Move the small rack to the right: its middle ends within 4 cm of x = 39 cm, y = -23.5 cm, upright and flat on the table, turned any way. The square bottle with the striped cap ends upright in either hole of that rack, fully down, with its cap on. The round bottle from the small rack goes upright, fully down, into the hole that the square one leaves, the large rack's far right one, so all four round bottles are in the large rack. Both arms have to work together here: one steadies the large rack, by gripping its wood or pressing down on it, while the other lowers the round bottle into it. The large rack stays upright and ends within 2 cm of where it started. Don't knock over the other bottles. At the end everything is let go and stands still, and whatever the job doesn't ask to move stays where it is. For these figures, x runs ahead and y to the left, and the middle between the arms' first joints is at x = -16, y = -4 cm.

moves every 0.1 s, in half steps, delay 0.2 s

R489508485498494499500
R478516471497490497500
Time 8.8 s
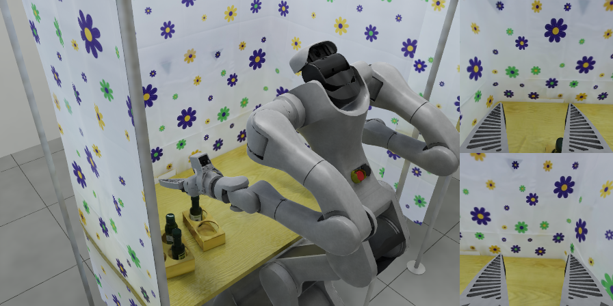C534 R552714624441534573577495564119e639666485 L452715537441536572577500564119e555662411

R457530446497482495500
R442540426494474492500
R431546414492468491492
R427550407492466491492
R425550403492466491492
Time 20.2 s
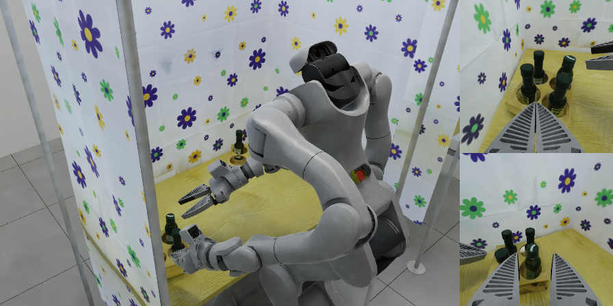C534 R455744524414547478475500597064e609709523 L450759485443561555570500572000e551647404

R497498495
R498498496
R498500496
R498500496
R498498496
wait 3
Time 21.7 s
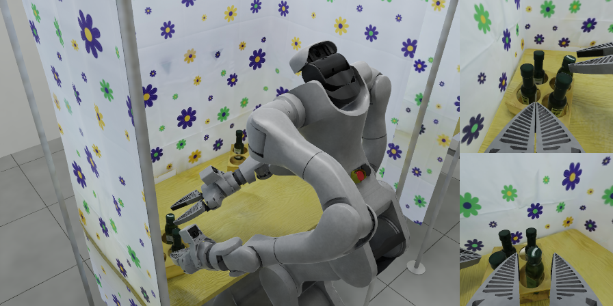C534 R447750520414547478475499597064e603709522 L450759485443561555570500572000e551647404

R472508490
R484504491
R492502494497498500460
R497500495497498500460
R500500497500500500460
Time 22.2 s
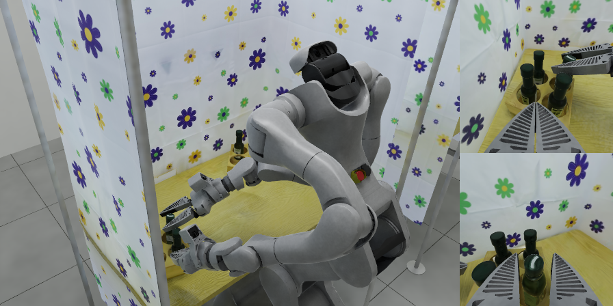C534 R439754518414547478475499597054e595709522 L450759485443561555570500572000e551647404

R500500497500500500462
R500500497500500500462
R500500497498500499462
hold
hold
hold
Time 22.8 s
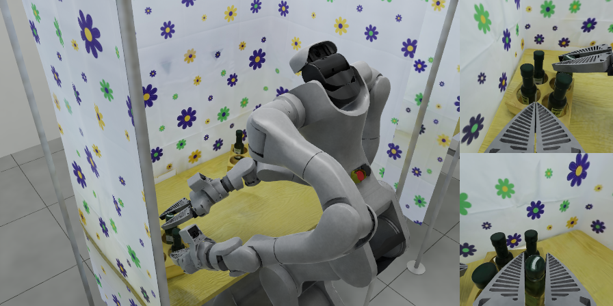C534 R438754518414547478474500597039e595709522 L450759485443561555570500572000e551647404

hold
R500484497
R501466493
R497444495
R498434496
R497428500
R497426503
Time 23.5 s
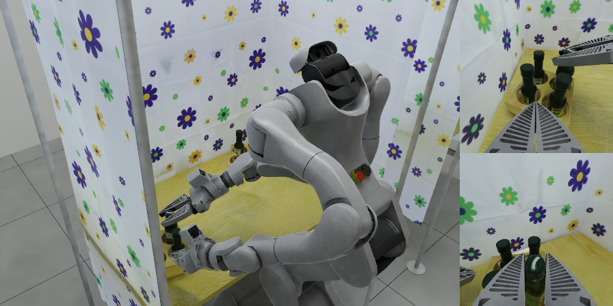C534 R439747516415547477474500597039e594708522 L450759485443561555570500572000e551647404

R508434531500504503490
R520444554500508503490
R537476586502514501490
R548500605501518498490
R555512609501518498490
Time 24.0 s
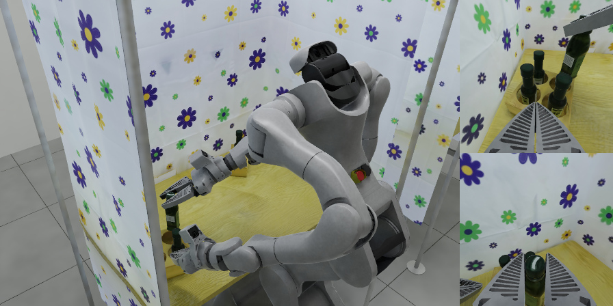C534 R441731522413546480477500597039e594708522 L450759485443561555570500572000e551647404

R555510606500518500490
R554508603500516500490
R553504599500514500490
R553504599500516500490
R553504599500516500490
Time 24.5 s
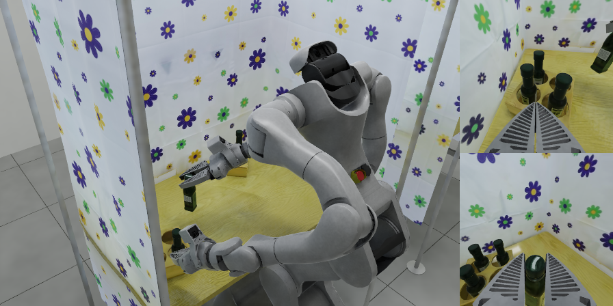C534 R454733550412547494493500600039e603710524 L450759485443561555570500572000e551647404

R553504599500516500490
R551502601500516500490
R551502598499516502490
R550502599500516503490
R550504599502516501490
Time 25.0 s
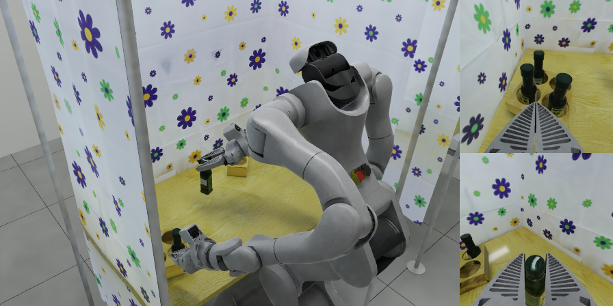C534 R468734577412547507508500600039e609710525 L450759485443561555570500572000e551647404

R550502599500516500490
R550500599500516500490
R549500601502516501490
R549502601502516501490
R549504601499516502490
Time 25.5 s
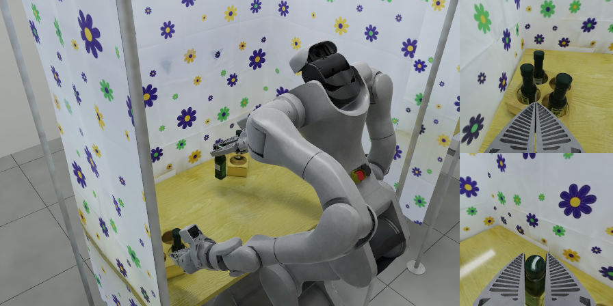C534 R481736604414547521523500597039e610710527 L450759485443561555570500572000e551647404

R549502601499516502490
R546500601502516501490e495508535
R539500587502512501490e495508535
R535500579503510500490
R525498555500508500490
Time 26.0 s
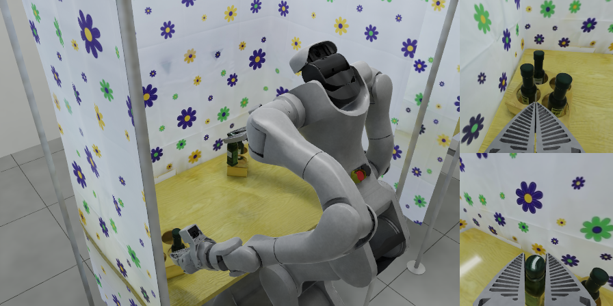C534 R494737629418547532537500593039e608712533 L450759485443561555570500572000e551647404

R516496540500506500490
R511498525
R509500518500504500490
R507500511
R505500509
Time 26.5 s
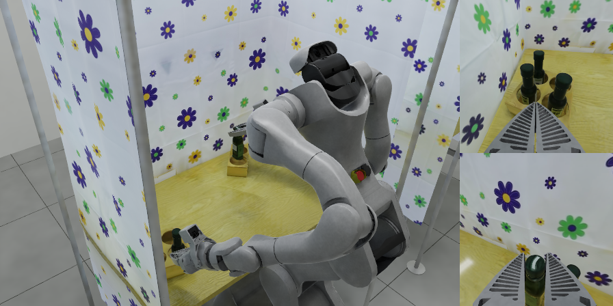C534 R498737640420547537542500591039e606713537 L450759485443561555570500572000e551647404

R505500507
R505500507
R505500507
R505500507
R502500504
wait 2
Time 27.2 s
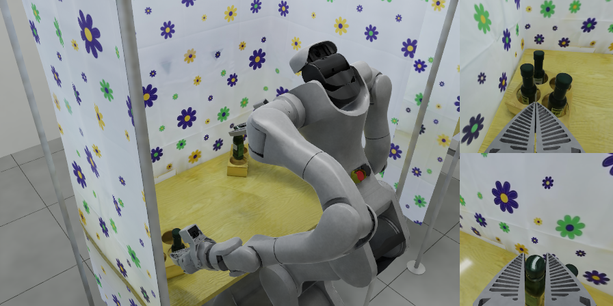C534 R499737641420547538542500591039e606713537 L450759485443561555570500572000e551647404

hold
R500516500
R501530498
R501546498
R500558497
R501552496
R501542496
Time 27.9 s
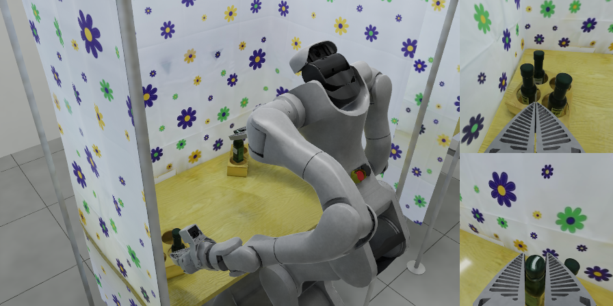C534 R499744642420547538543500590039e606713536 L450759485443561555570500572000e551647404

R500530497
R498524499
R498516499
R500512497
R500506497502498501524
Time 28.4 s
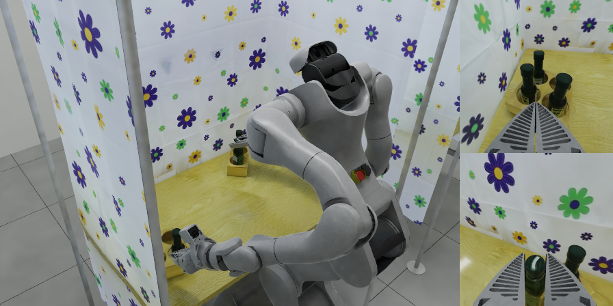C534 R499753641420547538543500590039e606712534 L450759485443561555570500572000e551647404

R498502499502498501524
R500502497500500500522
R500502497500500500505
hold
hold
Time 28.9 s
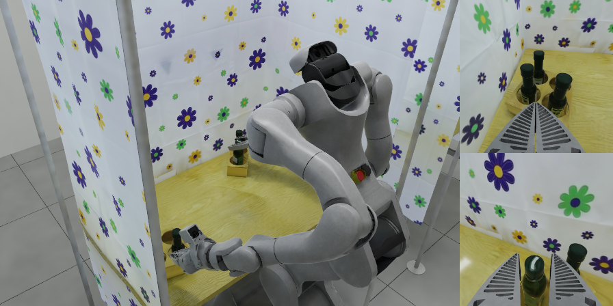C534 R499754641420546538543500590061e607712534 L450759485443561555570500572000e551647404

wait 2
R512488492
R527476486
R549462479
R561454470
R566452472
R569452474
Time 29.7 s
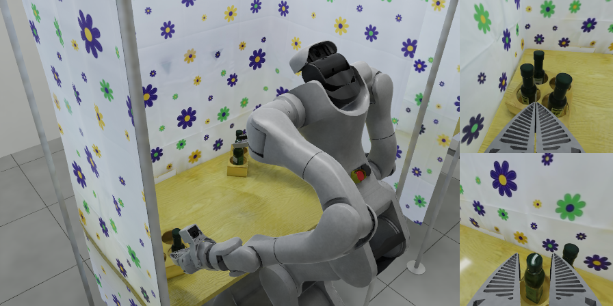C534 R506748638420546538543499590061e611711531 L450759485443561555570500572000e551647404

R545476524498510499500
R521500572498518499500
R498512587500520500500
R484518581500518500500
R478516554500512500500
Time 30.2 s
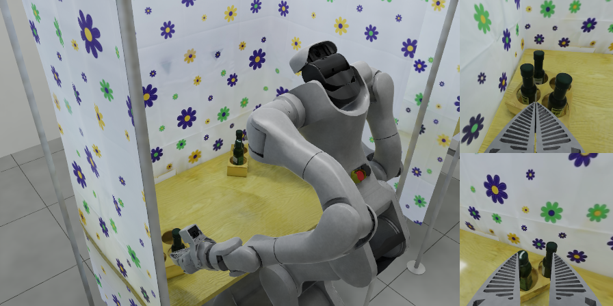C534 R516741644423547544550500587061e613710529 L450759485443561555570500572000e551647404

R480512536500508500500
R488508521
R491506516500504500500
R495504509
R496502502
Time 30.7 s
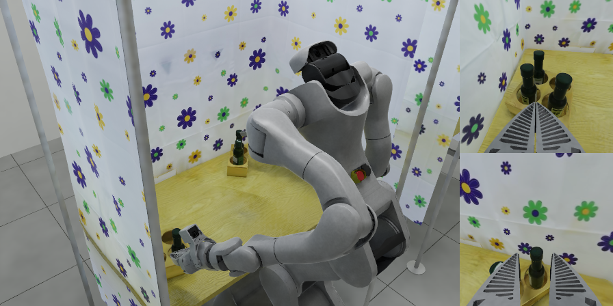C534 R513745655427546551557500582061e605712534 L450759485443561555570500572000e551647404

hold
hold
R487512510 L494508508
R475524518 L486518514
R461530528 L482526519
R452532535 L480528520
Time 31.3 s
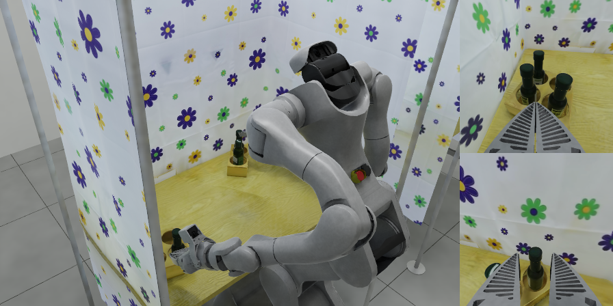C534 R511747657428547551558500582061e603713535 L450760486443561555570500572000e550649404

R459524531 L487526515
R469514524 L492522509
R479508516 L495516503
R485504511 L497512500
R492500506500500500460 L500506500
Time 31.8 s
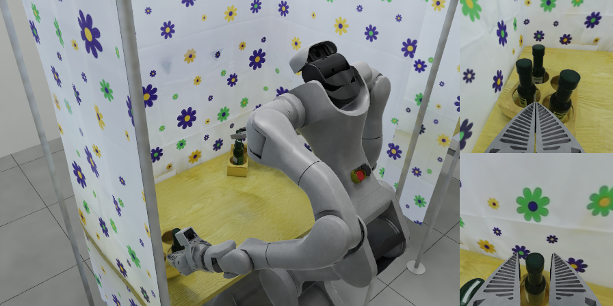C534 R502754663428547551558500582061e597713541 L447766490443561555570500572000e547656405

R496500502500500500460
R498500499500500500460
R498502499500500500465
R498502499500498500465
R498502499500498500465
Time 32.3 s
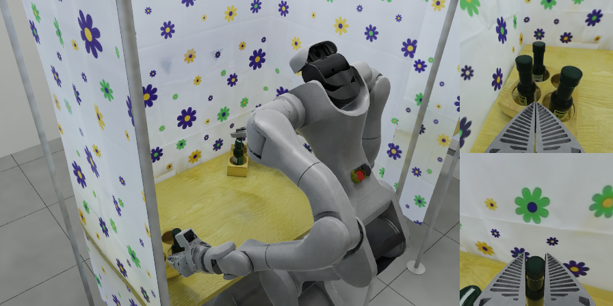C534 R501754664428546551558500581036e596713543 L447767490444562555570500572000e547657405

hold
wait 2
R503482497 L500502500
R507464495 L500504500
R508442496 L500506500
R507432498 L500506500
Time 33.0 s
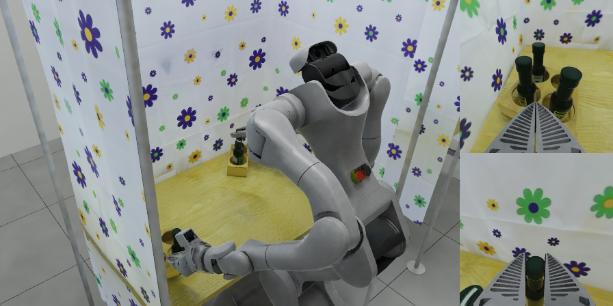C534 R501752664427547550557500582036e596713543 L447767490443561555570500572000e547657405

R503422500 L498506499
R494416500 L500506500
R456436481503492500490 L501506498
R422460463503484500490 L503506497
R415478439502480501490 L504508498
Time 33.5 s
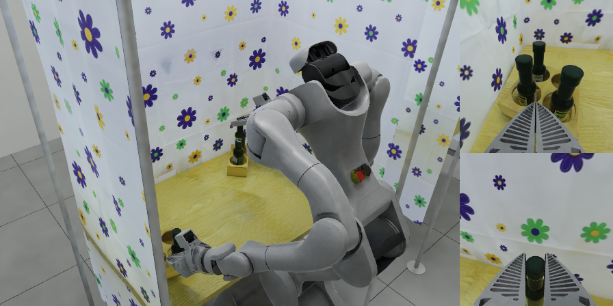C534 R500737662427547549556501583036e596714546 L446768490443561555570500572000e546658405

R421490426502478501490 L504508498
R437498408503478500490 L505510497
R450496401503478500490 L507510495
R459496393502478501490 L507512495
R465496392502480501490 L507512495
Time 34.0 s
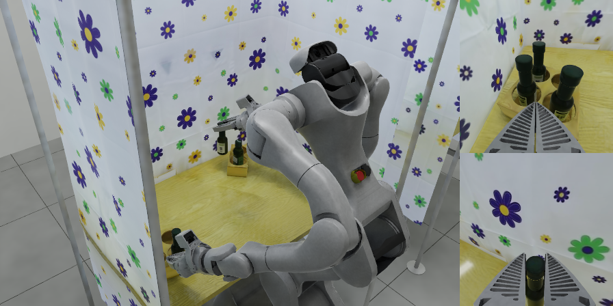C534 R480734641419547535539500592036e595713546 L446768490443560555570501572000e546658406

R466496388502480501490 L507512495
R466496388503478500490 L507512495
R465496390503478500490e525500492 L507512495
R465496390502478501490 L508512494
R465496390500480500490 L508512494
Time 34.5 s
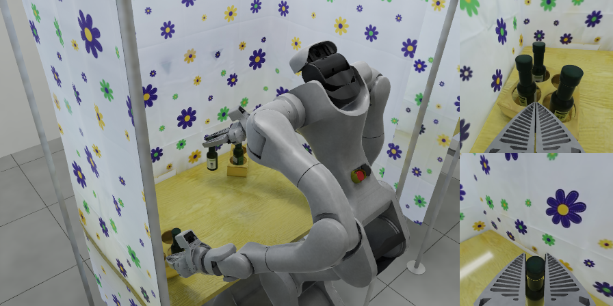C534 R470734612414547518520500598036e600713540 L446768490443560556570501572000e546659406

R463494388500480500490 L508512494
R464494394502480501490 L508512494
R464494397502480501490 L508512494
R462494395502478501490 L508512494
R462496395502480501490 L508512494
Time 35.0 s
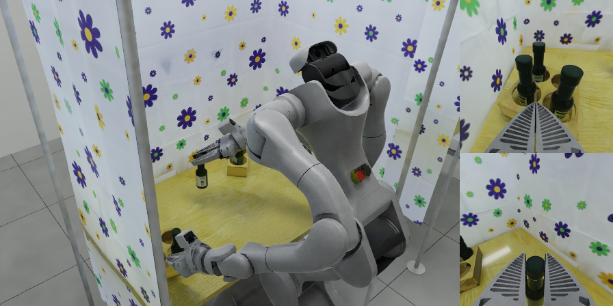C534 R460735581412547500501501600035e603713538 L446768490442560556570501572000e546659406

R462498395502480501490 L508512494
R460494396502480501490 L508512494
R458492397503480503490 L508512494
R458492397502480501490 L508512494
R458492397502480501490 L508512494
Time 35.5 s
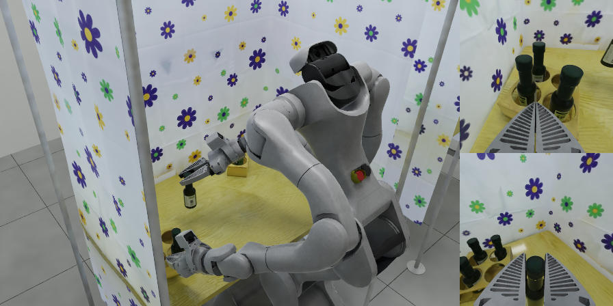C534 R451735551414547483481501598035e600713537 L446768490442560556570501572000e546659406

R457492396500480503490 L508512494
R462494408500482503490 L508512494
R465490421500484503490 L508512494
R472490443500488503490 L508512494
R479488459500492503490 L508512494
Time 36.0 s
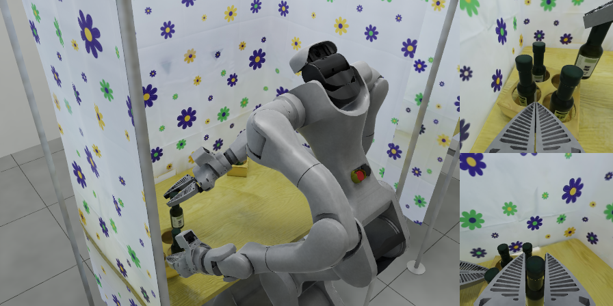C534 R442736524418547468463500593035e592712537 L446768490442560556570501572000e546659406

R486490473 L508512494
R490490481500496503490 L508512494
R492492494 L508512494
R496490499 L508512494
R497490497 L508512494
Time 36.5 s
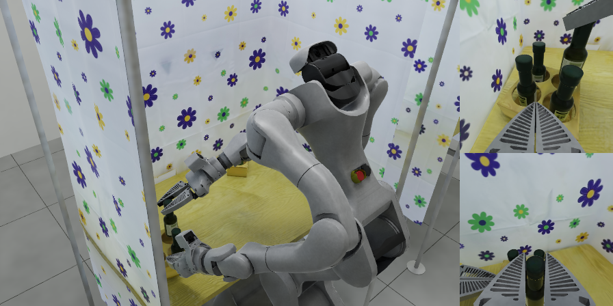C534 R439736516420547463458500591035e588712537 L446768490442560556570501572000e546659406

R497492497 L508512494
R497492497 L508512494
R497492497 L508512494
R498492499 L508512494
R498494499 L508512494
R498496499 L508512494
L508512494
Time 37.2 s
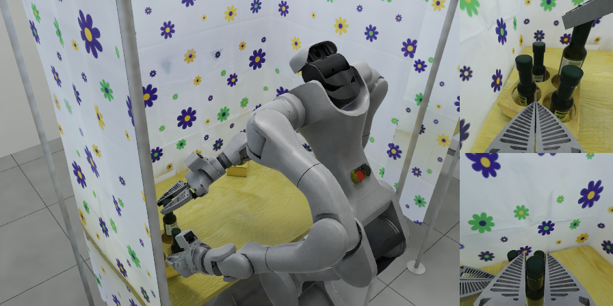C534 R439735516420547463458500591035e588712537 L446768490442560556570501572000e546659406

L508512494
L508512494
L508512494
R500516500 L508512494
R500534500 L508512494
R503560500 L508512494
R502570504 L508512494
R503566505 L508512494
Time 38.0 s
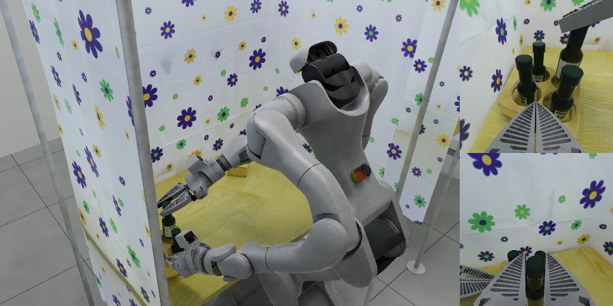C534 R438738515419546462457499590035e588712537 L446768490442560556570501572000e546659406

R503558505 L508512494
R503546505 L508512494
R505536507 L508512494
R504526508 L508512494
R502522507 L508512494
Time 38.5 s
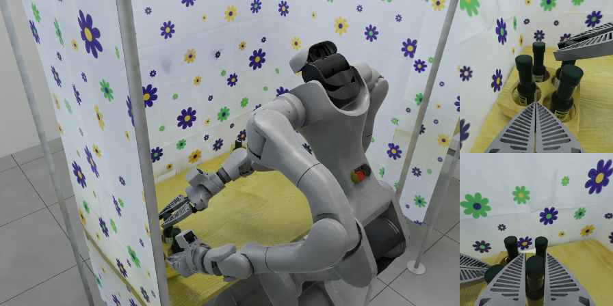C534 R438750514420546462457499590035e590712536 L446768490442560556570501572000e546659406

R502516507500502497528 L508512494
R502512507500502497528 L508512494
R503508505500502497525 L508512494
R503510505 L508512494
R503510505 L508512494
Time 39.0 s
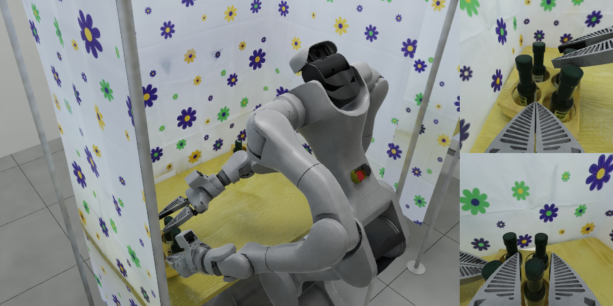C534 R438753515420546462457499590059e591712536 L446768490442560556570501572000e546659406

R503508505 L508512494
R503508505 L508512494
R500506506 L508512494
R500504503 L508512494
L508512494
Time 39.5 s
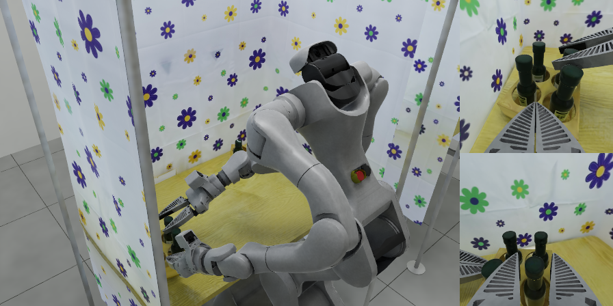C534 R438753515420547463458500591061e591712536 L446768490442560556570501572000e546658406

L508512494
L508512494
L508512494
L508512494
L508512494
R516490509 L509496492
R531482516 L512480489
R555470525 L521456481498500499523
R571464534 L532442474500500497523
R573468540500498500512 L537446471500500497540
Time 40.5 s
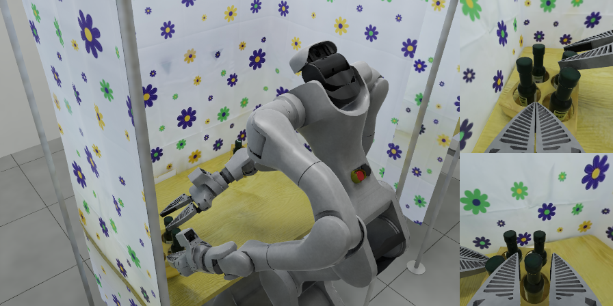C534 R442751518420547463458500591061e594712537 L447765489443561555570501571003e548655405

R569474542500498500512 L537456471498500499531
R552482528500498500511 L528470476498498499530
R538488517500498500506 L521478481500498500517
R525492508500500500505 L515486489501500498513
R516494503 L511490493501500498508
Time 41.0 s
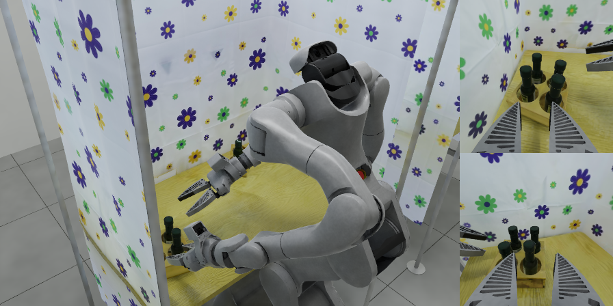C534 R457744528420547463458499591076e606713541 L454754484443561555570501572060e554641405

R508496499 L504494495
R504498498 L503496497
R504498495
R501496496
R501496496
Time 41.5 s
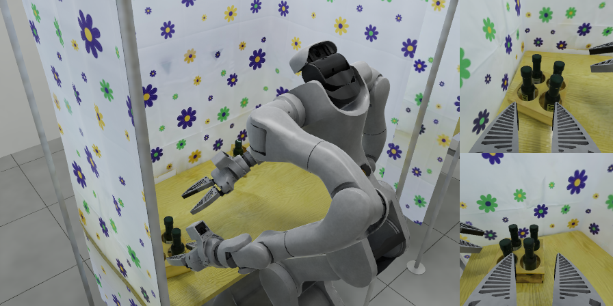C534 R460743529419547464459499591079e609713541 L456752482443561555570501572069e555638405

R501496496
R501496496
R500496497
hold
hold
hold
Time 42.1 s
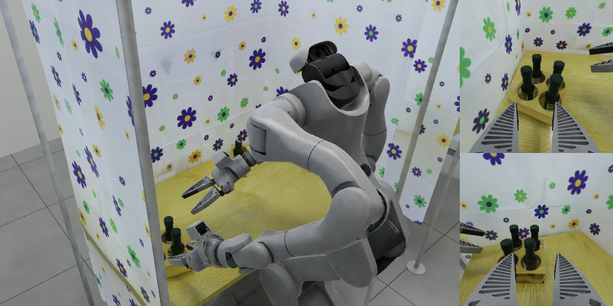C534 R460743529420547464458499591079e609713541 L456752482443561555570500572069e555637405

hold
hold
hold
hold
hold
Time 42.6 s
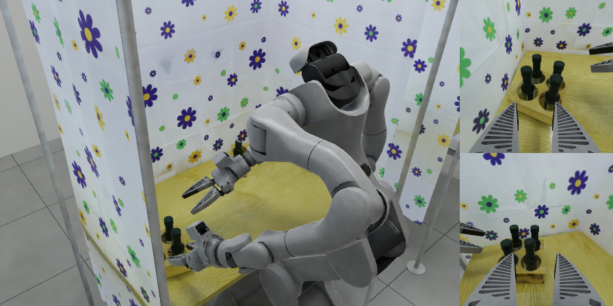C534 R460743529420547463458499591079e609713541 L456752482443561555570500572069e555637405

hold
hold
hold
hold
hold
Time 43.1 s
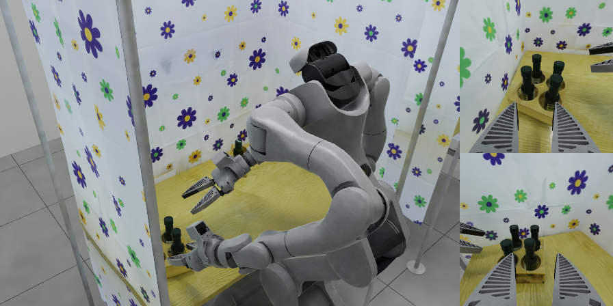C534 R460743529420547463458499591079e609713541 L456752482443561555570500572069e555637405

done
